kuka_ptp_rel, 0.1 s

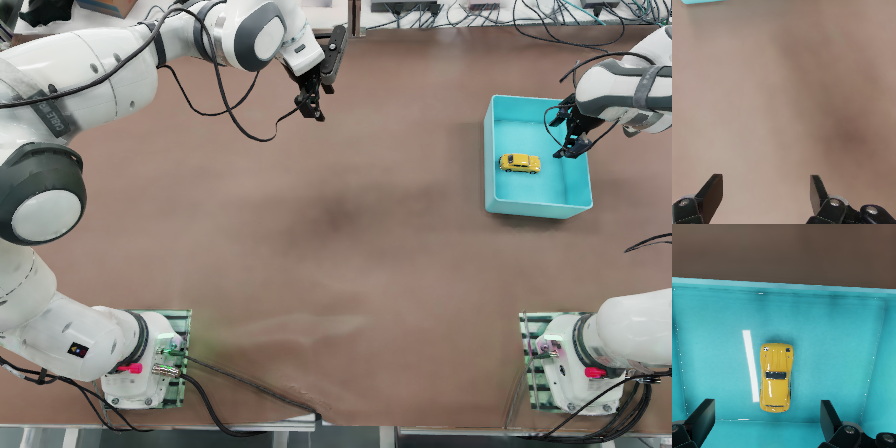R joints -3 2 1 -139 15 142 81, 486 -505 136, 2 17 -99, -100 6 -1, 85. L joints -21 20 -17 -98 -13 123 74, 508 71 266, -8 -30 -95, -97 25 1, 70. Camera -65 20 1048, 34 3 -94, 1 -100 -3

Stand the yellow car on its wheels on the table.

R: PTP_REL {A1 0.05, A2 0.05, A3 -0.06, A4 0.01, A5 0.01, A6 0.03, A7 -0.05}
L: GRIP(69.8)
